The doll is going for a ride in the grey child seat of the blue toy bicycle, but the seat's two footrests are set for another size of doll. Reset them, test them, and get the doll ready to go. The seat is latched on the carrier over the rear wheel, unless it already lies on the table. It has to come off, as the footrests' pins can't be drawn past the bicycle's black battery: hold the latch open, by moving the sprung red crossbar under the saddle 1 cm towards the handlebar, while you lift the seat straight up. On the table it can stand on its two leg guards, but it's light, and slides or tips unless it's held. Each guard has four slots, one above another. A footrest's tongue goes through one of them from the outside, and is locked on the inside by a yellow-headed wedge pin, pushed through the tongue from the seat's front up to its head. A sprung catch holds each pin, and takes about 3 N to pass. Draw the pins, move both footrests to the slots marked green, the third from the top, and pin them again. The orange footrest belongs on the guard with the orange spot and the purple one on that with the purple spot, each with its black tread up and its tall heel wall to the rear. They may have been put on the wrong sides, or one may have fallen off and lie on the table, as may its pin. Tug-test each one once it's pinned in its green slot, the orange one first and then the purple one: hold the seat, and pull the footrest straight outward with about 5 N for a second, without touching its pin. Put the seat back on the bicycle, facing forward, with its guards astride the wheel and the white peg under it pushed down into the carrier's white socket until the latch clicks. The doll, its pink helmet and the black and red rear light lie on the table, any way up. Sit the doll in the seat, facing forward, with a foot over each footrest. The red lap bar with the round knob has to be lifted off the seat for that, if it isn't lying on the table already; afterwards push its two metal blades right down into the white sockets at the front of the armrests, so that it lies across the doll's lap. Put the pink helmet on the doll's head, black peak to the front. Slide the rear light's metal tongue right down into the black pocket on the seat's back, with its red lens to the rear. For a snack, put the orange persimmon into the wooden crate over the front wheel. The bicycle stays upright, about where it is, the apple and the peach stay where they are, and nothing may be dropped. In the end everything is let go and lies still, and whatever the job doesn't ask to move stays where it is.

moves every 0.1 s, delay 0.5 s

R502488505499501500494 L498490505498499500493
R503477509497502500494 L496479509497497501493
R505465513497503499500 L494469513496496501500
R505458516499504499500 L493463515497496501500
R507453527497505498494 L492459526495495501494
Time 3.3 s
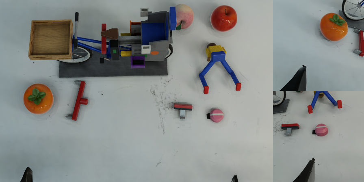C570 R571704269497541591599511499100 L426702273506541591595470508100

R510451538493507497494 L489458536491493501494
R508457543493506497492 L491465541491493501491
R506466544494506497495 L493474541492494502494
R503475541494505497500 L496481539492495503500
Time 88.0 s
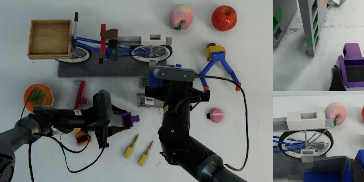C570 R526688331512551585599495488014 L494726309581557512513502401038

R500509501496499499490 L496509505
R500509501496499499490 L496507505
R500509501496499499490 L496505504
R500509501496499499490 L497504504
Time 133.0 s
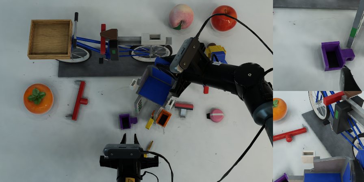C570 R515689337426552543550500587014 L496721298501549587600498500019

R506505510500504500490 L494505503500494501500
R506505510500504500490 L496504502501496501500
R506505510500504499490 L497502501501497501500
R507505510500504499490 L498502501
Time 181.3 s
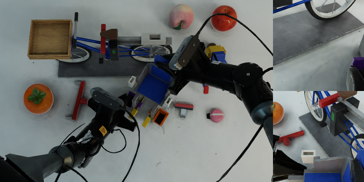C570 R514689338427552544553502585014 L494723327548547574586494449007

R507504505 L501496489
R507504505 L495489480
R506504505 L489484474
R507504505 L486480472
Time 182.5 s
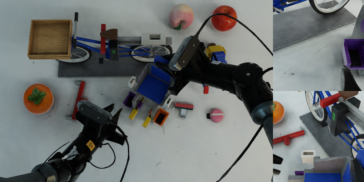C570 R514689338427552544552501586014 L487716315547547575586494450019

R507422507505509506490 L500498497
R506426507506508507490 L501499498
R506429506507507507490
R504428506505511505490
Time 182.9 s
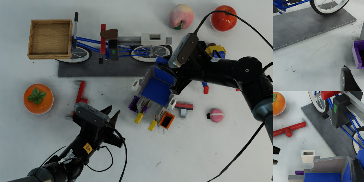C570 R516689337430560540551503586014 L487716314547547575586494450019

R504421507503515502490
R503427506504513503490
R501425506506516504490
R500425507506519503490
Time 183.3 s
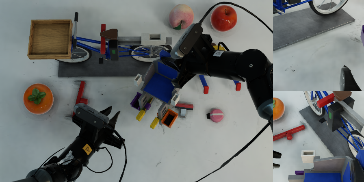C570 R517680337433562541555505583014 L487715314547547574586494449019

R502421510507524504490
R502418511509526506490
R504422512510526508490
R506426513512526510490
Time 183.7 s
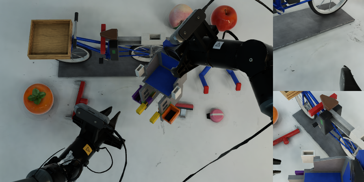C570 R519671339441568545565506576014 L487715314547547575586494449019

R508429513513525511490
R509429512515525513490
R509432513516524514490
R509434513517523514490
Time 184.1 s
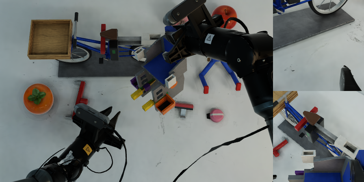C570 R519658343458570558581501558014 L487715314547547575586494449019

R508446517517522512490
R508458521516522510490
R505468520515517508490
R504472517514512507490
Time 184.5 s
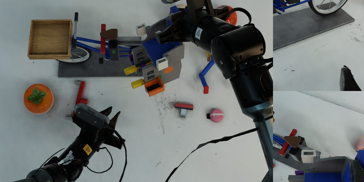C570 R521649348475566571594499534014 L487715314547547575586494449019

R502471512513508507490
R501465509514505507490
R502465509514503508490
R503466509514502508490
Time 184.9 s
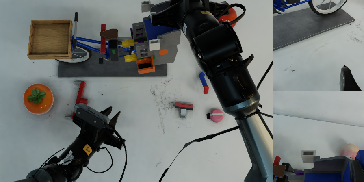C570 R523648354491561579599498513014 L487715314547547575586494449019

R503466510514501508490
R502464509514501508490
R502464509514500508490
R502466508513500507490
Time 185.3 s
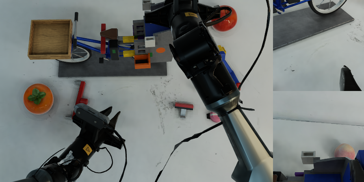C570 R522652357500560580600495504014 L487715314547547575586494449019

R502466507512500507490
R502466506511500507490
R503466506511500507490
R503466506511500508490
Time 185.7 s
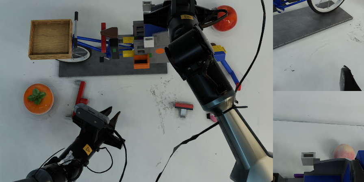C570 R522655358502559581600494502014 L487715314547547575586494449019

R503466506510500508490
R503466505510499507490
R503466505510499507490
R503467505510499507490
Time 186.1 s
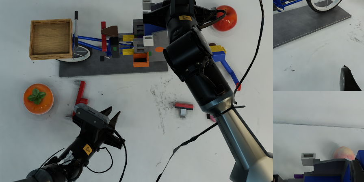C570 R522655358502557582600494501014 L487715314547547575586494449019

R502468504509499506490
R501472501507500506490
R500476499506500505490
R499482497504500503490
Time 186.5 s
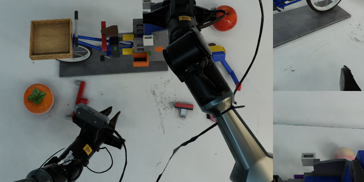C570 R522655359502556583600495501014 L487715314547547575586494449019

R499488498503499502490
R499496498
R500507497497500498490
R500514497495501497490
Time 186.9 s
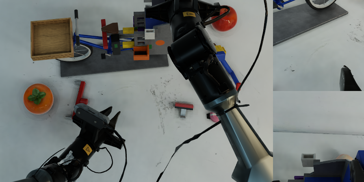C570 R523650361500552585600498501014 L487715314547547575586494449019

R500514498495501497490
R499512498496500497490
R498509499497499498490
R497507500
